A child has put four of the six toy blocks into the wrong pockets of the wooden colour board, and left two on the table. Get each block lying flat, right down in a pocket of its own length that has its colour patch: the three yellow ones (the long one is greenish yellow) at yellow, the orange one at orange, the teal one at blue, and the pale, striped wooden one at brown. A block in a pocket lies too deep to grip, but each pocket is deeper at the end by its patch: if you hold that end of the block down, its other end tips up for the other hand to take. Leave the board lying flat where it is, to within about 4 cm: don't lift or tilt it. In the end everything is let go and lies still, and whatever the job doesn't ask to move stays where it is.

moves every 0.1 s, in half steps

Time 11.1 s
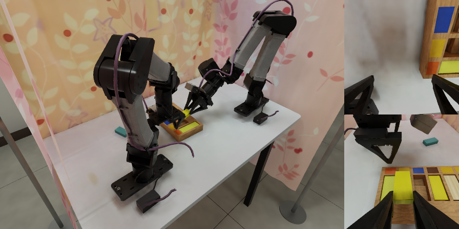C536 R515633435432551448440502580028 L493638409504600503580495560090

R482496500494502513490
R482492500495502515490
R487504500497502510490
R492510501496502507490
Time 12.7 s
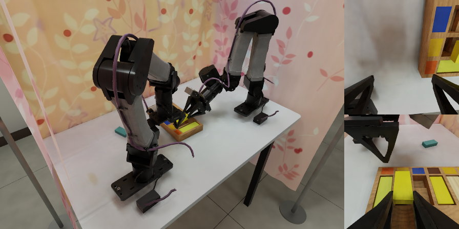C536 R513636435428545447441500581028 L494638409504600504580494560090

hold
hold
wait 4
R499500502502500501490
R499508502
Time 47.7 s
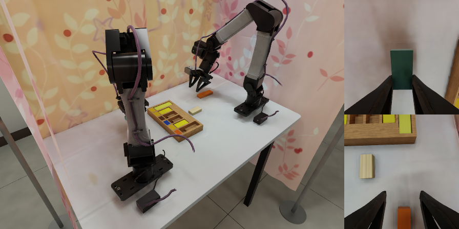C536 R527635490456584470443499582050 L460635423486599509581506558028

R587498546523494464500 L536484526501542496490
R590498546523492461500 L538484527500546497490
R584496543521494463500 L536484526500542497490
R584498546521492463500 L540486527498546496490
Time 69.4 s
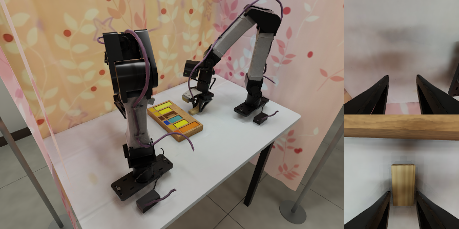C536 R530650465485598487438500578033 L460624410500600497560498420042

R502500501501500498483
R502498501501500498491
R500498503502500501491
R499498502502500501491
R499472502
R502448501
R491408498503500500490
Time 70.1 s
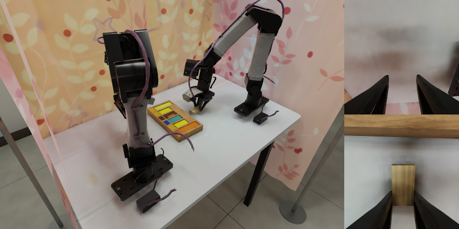C536 R530647465486598487438501578029 L460624410500600497560498420042

R480376493
R457402479505500497490
R451446465508502488490
R450488460510504479490
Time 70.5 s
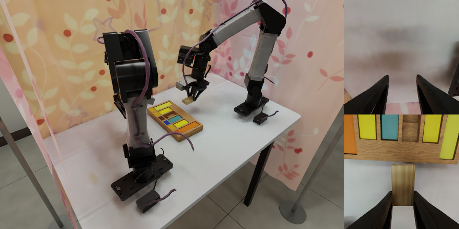C536 R521633461484598489436499577029 L460624410500600497560498420042

R445504463510508477490
R435498468512510484490
R431492470512512489490
R454490479509510492490
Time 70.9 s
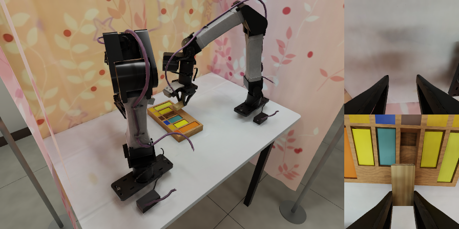C536 R510635454493599493437501578029 L460624410500600497560498420042

R465494483508508491490
R471496488508508491490
R465498486508506491490
R469498484508504494490
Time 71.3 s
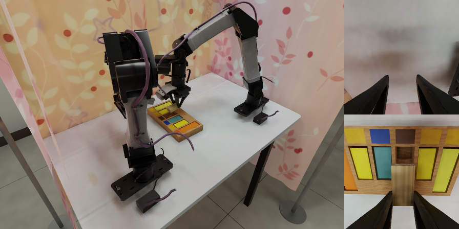C536 R504635452496600495439502579029 L460624410500600497560498420042

R476496488508504494490
R484494491507502495490
R490500497505502497490
R496506499
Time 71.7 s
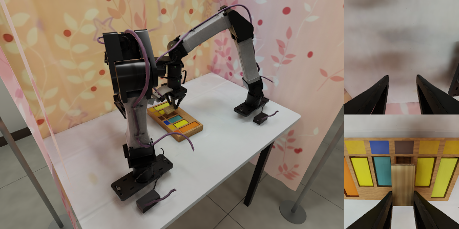C536 R501636450498600496440502580029 L460624410500600497560498420042

R497512500
R496514499
R494514498
R494510498
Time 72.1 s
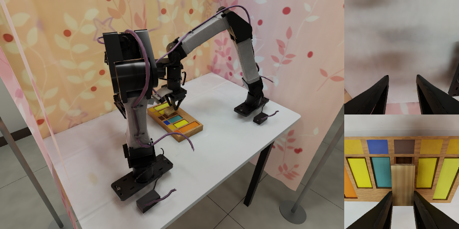C536 R501637450499600497440502580029 L460624410500600497560498420042

R496506499
R496504499
R497504500
R497504500
R497504500
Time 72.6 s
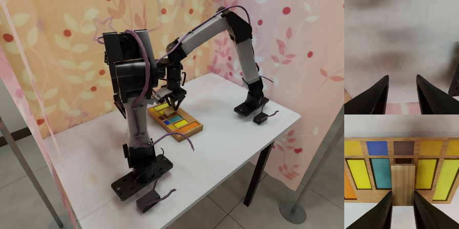C536 R501638450499600497440502580029 L460624410500600497560498420042

R497504500
hold
hold
hold
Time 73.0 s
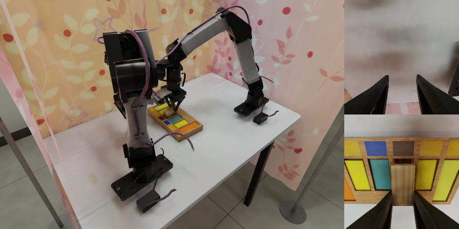C536 R500638450499600498440501580029 L460624410500600497560498420042

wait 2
R500500500
R502500501
R502508501501500498490
R502516501501500496490
R502522501
R500522500
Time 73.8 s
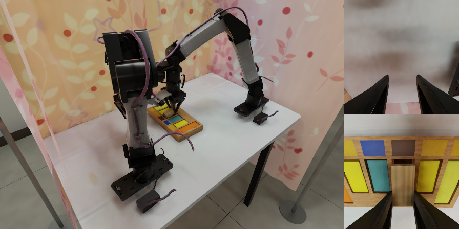C536 R501641450501600499440502580029 L460624410500600497560498420042

R497518497500500497490
R497516497
R497518497
R497510497
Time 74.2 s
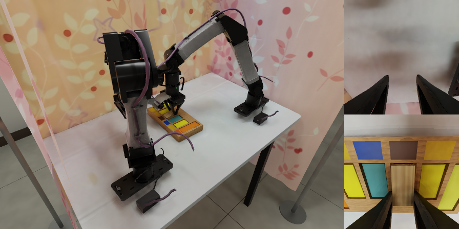C536 R500643450502600499440502580029 L460624410500600497560498420042

R497504497
hold
hold
hold
hold
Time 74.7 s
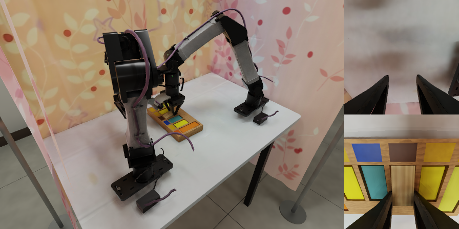C536 R500644450502600499440502580029 L460624410500600497560498420042

R500500500498500499515
R500500500498500499515
R500498500498500499512
hold
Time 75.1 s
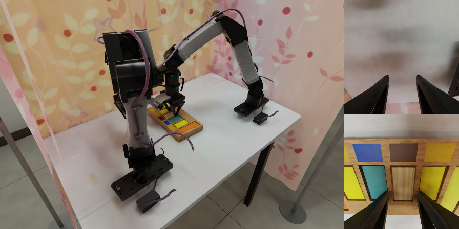C536 R500644449502600498440502580043 L460624410500600497560498420042

R505476507
R510454513
R531440529
R548430539
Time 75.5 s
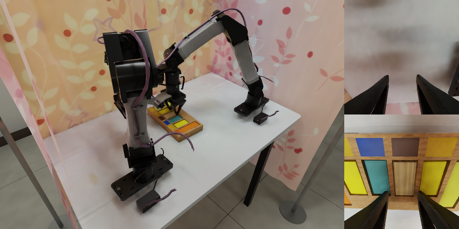C536 R502641451503600499441503580043 L460624410500600497560498420042

R557430544
R572440548
R577456548
R580466548
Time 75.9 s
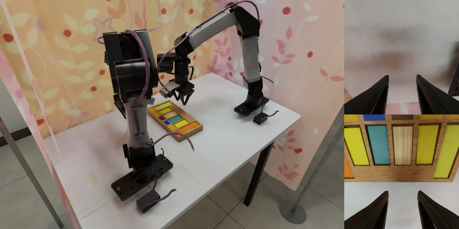C536 R511633458502600498442503581043 L460624410500600497560498420042

R579466549
R576464549
R573466547
R554474533
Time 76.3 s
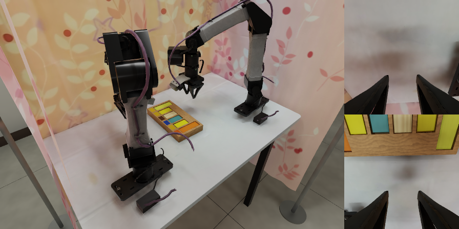C536 R521629465502600498442502582043 L460624410500600497560498420042

R547480525
R547484522
R550482525
R546480523
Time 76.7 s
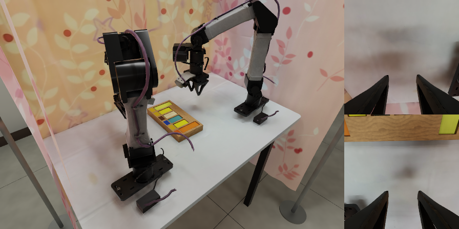C536 R526628468502600498441503581043 L460624410500600497560498420042

R537482518
R534488513
R532488512
R532488512
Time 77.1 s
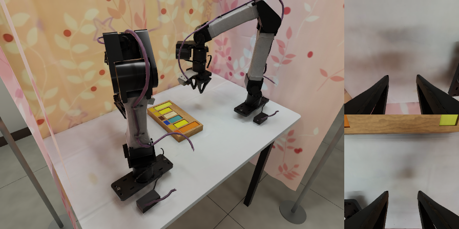C536 R529627470502600498441503581043 L460624410500600497560498420042

R531488513
R531488513
R528490511
R525490508
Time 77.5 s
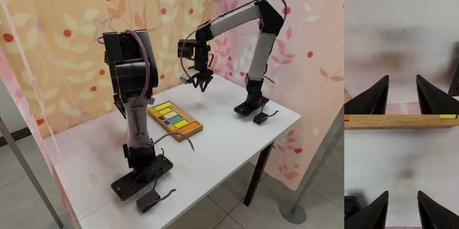C536 R531626472502600498441503581043 L460624410500600497560498420042

R520492504
R519492503
R519494503
R519494503
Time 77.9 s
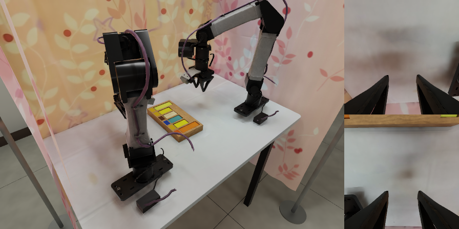C536 R532625472502600498440503580043 L460624410500600497560498420042

R514494502
R509496502
hold
hold
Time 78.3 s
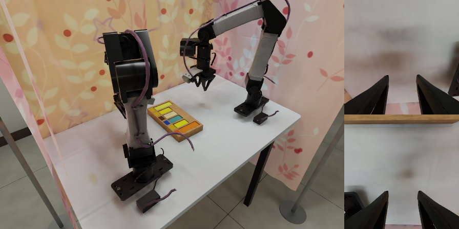C536 R534625472502600498440503580043 L460624410500600497560498420042

hold
hold
hold
hold
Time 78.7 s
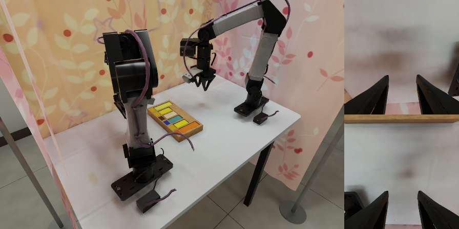C536 R534625472502600498440503580043 L460624410500600497560498420042

hold
hold
hold
hold
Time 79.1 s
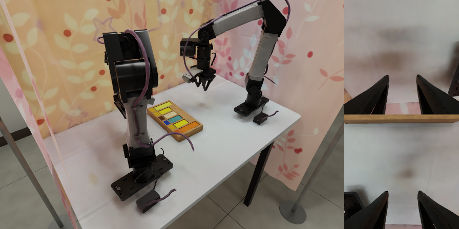C536 R534625472502600498440503580043 L460624410500600497560498420042

hold
hold
hold
hold
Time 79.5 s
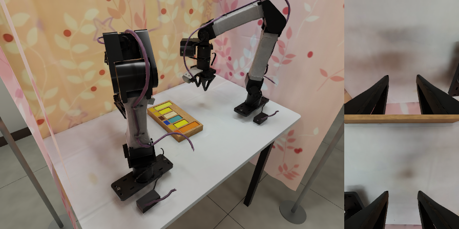C536 R534625472502600498440503580043 L460624410500600497560498420042

done
